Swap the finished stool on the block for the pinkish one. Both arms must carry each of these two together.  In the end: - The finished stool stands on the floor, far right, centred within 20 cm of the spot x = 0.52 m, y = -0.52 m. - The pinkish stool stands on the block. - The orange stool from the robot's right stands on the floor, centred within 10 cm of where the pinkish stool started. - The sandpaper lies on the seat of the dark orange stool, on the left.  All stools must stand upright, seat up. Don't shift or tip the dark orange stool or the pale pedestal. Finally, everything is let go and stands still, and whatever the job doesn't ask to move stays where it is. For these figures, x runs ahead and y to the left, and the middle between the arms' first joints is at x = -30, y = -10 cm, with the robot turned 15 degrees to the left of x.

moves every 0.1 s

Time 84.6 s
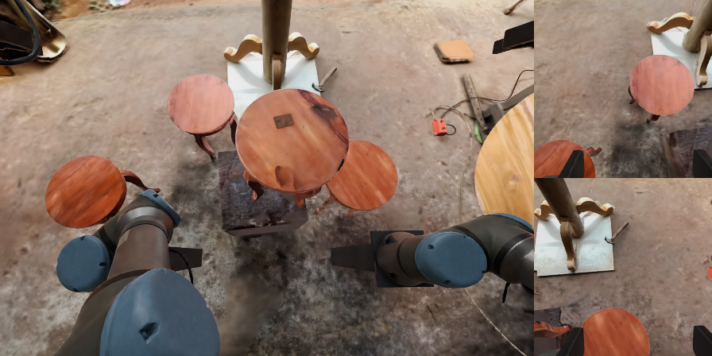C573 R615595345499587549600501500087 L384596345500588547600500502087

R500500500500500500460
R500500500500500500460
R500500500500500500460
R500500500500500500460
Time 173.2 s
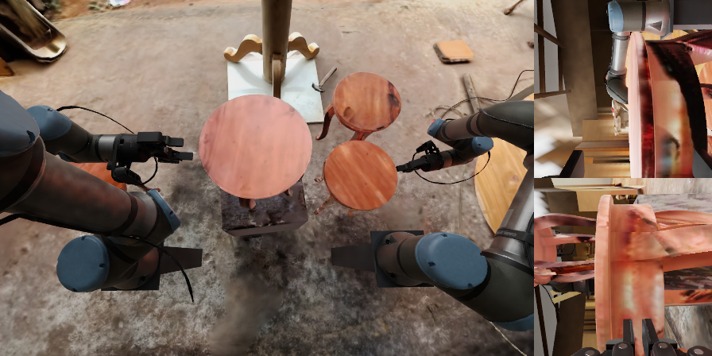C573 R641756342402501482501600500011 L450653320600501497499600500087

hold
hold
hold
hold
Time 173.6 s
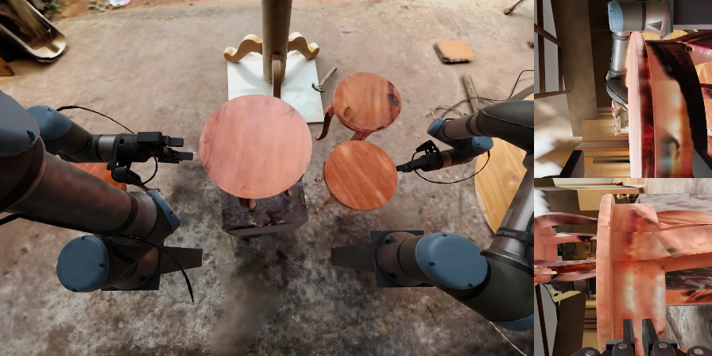C573 R641756342402501481501600500011 L450653320600501497499600500087

R500500500500500500540
R500500500500500500540
R500500500500500500540
R500500500500500500540
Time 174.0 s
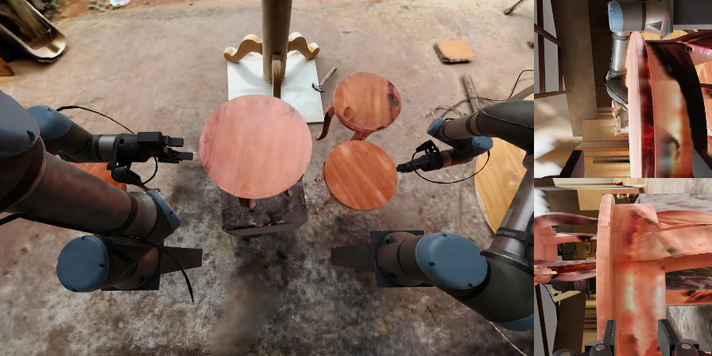C573 R641756342402501481501600500037 L450653320600501497499600500087

R500500500500500500540
R500500500500500500538
R500500500500500500526
R500500500500500500514
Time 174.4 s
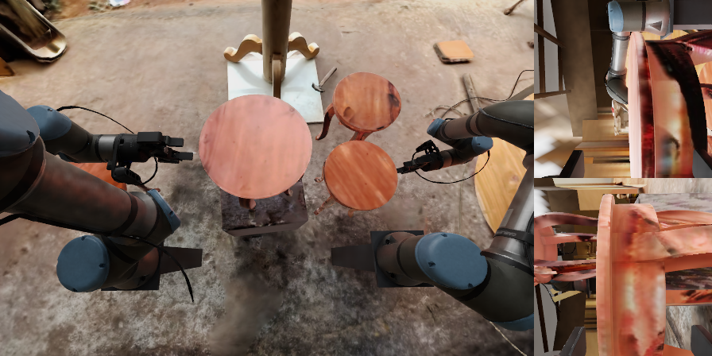C573 R641756342402501481501600500086 L450653320600501497499600500087

hold
hold
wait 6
R494500499
R488500498
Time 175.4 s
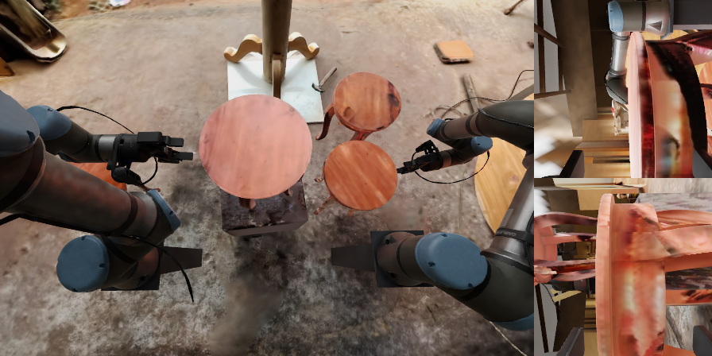C573 R640756342402501481501600500087 L450653320600501497499600500087

R484499497
R486498499
R487498499
R487498499
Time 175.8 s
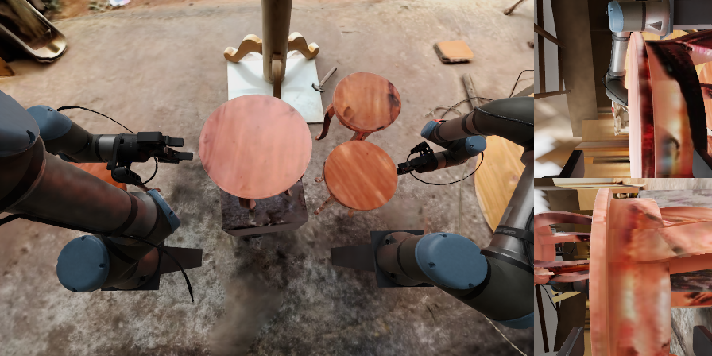C573 R634756340402501481501600500087 L450653320600501497499600500087

R489498499
R490498500
R493498500
R493498500
